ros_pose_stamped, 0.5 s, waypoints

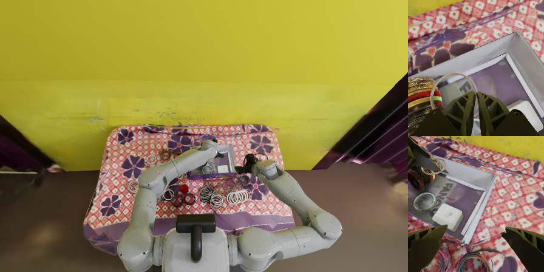R 477 -263 141, 56 32 -76, 48 -87 -1, 79. L 570 -96 104, 43 -17 -89, -36 -93 0, 2. Camera -99 -5 1279, 56 -2 -83, -1 -100 3
right_pose: {position: {x: 0.4768, y: -0.2631, z: 0.1415}, orientation: {x: -0.909, y: -0.233, z: -0.334, w: 0.091}}
right_gripper: {position: 0.0785}
left_pose: {position: {x: 0.5698, y: -0.0957, z: 0.1037}, orientation: {x: 0.955, y: -0.175, z: 0.234, w: 0.044}}
left_gripper: {position: 0.0018}

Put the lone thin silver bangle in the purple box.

right_pose: {position: {x: 0.4768, y: -0.2629, z: 0.1413}, orientation: {x: -0.909, y: -0.233, z: -0.334, w: 0.091}}
right_gripper: {position: 0.0786}
left_pose: {position: {x: 0.5803, y: -0.1024, z: 0.0218}, orientation: {x: 0.958, y: -0.170, z: 0.229, w: 0.039}}
left_gripper: {position: 0.0000}
